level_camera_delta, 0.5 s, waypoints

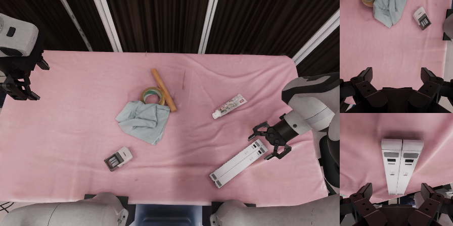R 358 796 152, -58 71 -40, 59 2 -81, 85. L -345 472 269, -1 100 -1, -6 -1 -100, 85. Camera 859, 1 93 36, 100 -1 0

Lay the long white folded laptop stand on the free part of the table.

R518435507499501498501 L500500500500500500500
